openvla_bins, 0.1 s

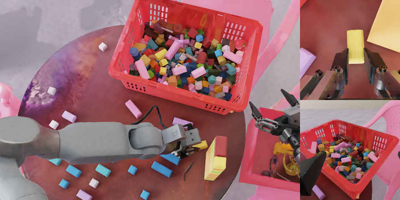R 320 -11 973, -37 -74 57, 93 -34 15, 98. L 164 158 1213, 62 15 77, 24 90 -37, 23. Camera 1223, 0 -38 -93

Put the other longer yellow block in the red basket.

128 128 128 128 128 128 255 128 114 111 130 130 123 0
